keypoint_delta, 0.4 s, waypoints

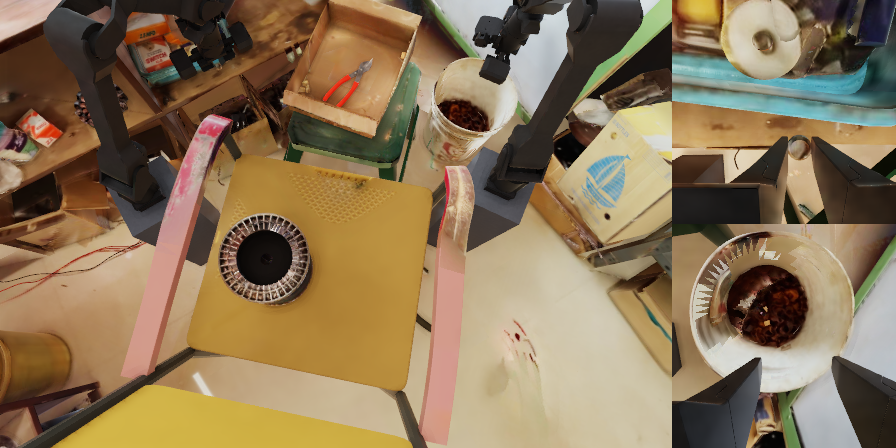R 412 870 656, 2 99 16, 42 -15 90, 45. L -295 855 629, -14 97 20, 86 2 51, 12. Camera 903, 0 97 25, 100 0 0

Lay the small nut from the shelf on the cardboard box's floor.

R500500500502499504498501496 L555463487506501495507497522
